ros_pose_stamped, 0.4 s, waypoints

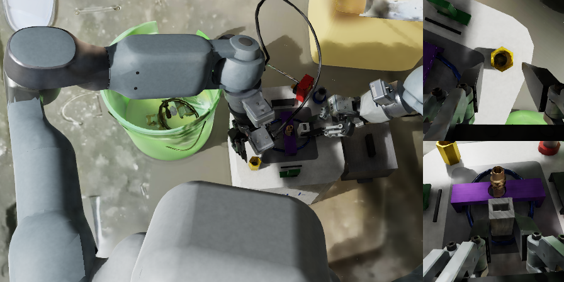R 455 -137 271, -19 74 -65, 97 24 -1, 22. L 364 -27 296, -27 -21 -94, -61 79 1, 40. Camera -5 9 1450, 32 5 -95, 16 -99 0
right_pose: {position: {x: 0.4545, y: -0.1373, z: 0.2710}, orientation: {x: -0.561, y: -0.714, z: -0.254, w: 0.333}}
right_gripper: {position: 0.0221}
left_pose: {position: {x: 0.3636, y: -0.0267, z: 0.2964}, orientation: {x: 0.319, y: -0.932, z: 0.054, w: 0.166}}
left_gripper: {position: 0.0404}

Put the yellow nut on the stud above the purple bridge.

right_pose: {position: {x: 0.4545, y: -0.1373, z: 0.2710}, orientation: {x: -0.561, y: -0.715, z: -0.255, w: 0.332}}
right_gripper: {position: 0.0000}
left_pose: {position: {x: 0.3568, y: -0.0318, z: 0.2727}, orientation: {x: 0.315, y: -0.933, z: 0.053, w: 0.166}}
left_gripper: {position: 0.0411}
